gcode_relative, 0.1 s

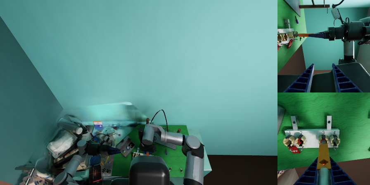R 329 -42 198, 0 0 -100, -13 -99 0, 22. L 320 172 259, 0 -100 0, 0 0 100, 40. Camera -65 0 1267, 71 3 -71, 2 -100 -2

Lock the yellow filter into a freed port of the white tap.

T1 G91 G1 X2.4 Y-0.3 Z3.1 A0.0 B0.2 C0.1 S0.0
T2 G91 G1 X0.0 Y0.0 Z0.0 A0.0 B0.0 C0.0 S40.5
